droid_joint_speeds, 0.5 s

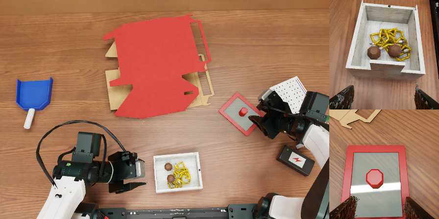R joints -23 87 37 -17 -38 -58, 306 -267 66, 52 45 -73, 67 -74 2, 43. L joints -7 58 19 -39 50 71, 129 102 85, 3 -78 -62, -100 -8 5, 60. Camera 29 36 910, 33 -1 -94, -3 -100 0

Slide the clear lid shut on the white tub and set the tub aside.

[0.00, 0.01, 0.00, 0.00, -0.01, -0.01, 0.54, 0.00, -0.04, 0.03, 0.01, -0.01, 0.00, 0.36]
